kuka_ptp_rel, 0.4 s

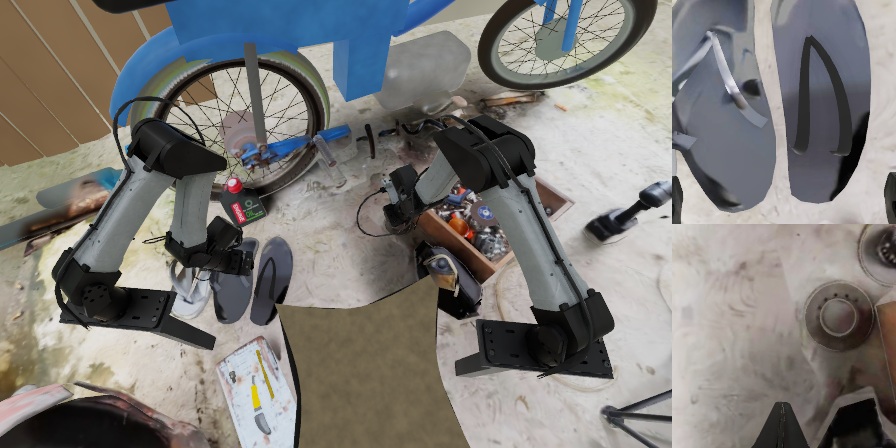R joints 30 157 77 14 0 0, 399 -167 218, 35 21 -92, 50 -86 0, 0. L joints -33 155 29 51 -7 -30, 201 294 213, 29 -4 -96, -4 -100 3, 97. Camera -115 -74 1042, 49 9 -87, 10 -99 -4

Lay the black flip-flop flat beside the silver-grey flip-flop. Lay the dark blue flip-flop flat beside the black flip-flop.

L: PTP_REL {A1 1.14, A2 -1.47, A3 -1.21, A4 0.97, A5 -0.48, A6 0.95}
L: GRIP(98.2)
